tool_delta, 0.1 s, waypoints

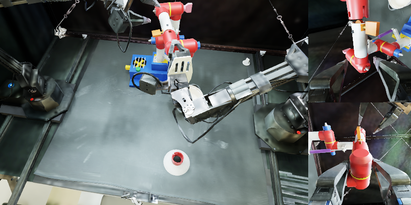R 52 449 475, -17 -3 98, 3 -100 -3, 42. L -13 416 602, 84 52 16, -52 85 -4, 52. Camera 777, -1 84 54, 100 2 0

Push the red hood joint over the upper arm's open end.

R500501500500500499458 L500501500500500498501
